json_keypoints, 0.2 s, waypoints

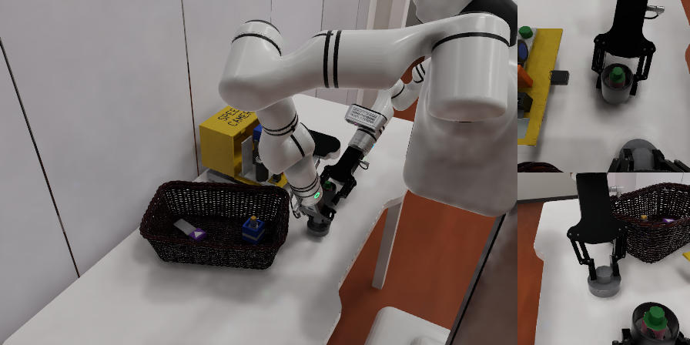R 261 -76 21, 18 80 -57, 98 -22 0, 45. L 235 37 38, -1 -50 -87, -100 2 0, 27. Camera -50 783 731, 42 -70 -58, -86 -51 0
{"right": {"points": [239.4, -171.6, 90.1, 229.3, -68.4, 21.5, 292.5, -82.6, 21.3]}, "left": {"points": [236.0, 96.3, 142.0, 211.5, 37.3, 37.7, 258.8, 36.4, 37.8]}}

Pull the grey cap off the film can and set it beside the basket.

{"right": {"points": [239.7, -171.6, 90.2, 251.4, -73.6, 21.2, 270.9, -78.0, 21.2]}, "left": {"points": [235.2, 95.3, 138.9, 201.8, 36.5, 34.7, 265.9, 35.3, 34.6]}}
